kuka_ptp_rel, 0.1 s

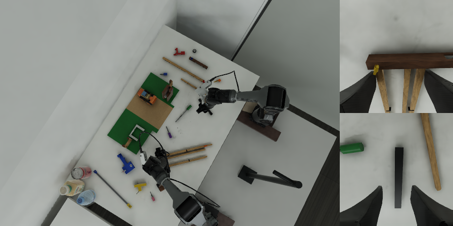R joints 20 95 -53 2 51 39, 262 -196 52, 0 1 -100, -37 -93 -1, 37. L joints -17 113 -71 -17 60 -51, 304 149 23, -18 -19 -96, 69 -73 1, 65. Camera 291 131 1440, 8 -14 -99, -86 -50 0

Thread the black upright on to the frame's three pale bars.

R: PTP_REL {A1 0.14, A2 0.82, A3 0.63, A4 -0.42, A5 -1.39, A6 -0.08}
R: GRIP(36.2)
L: GRIP(25.0)
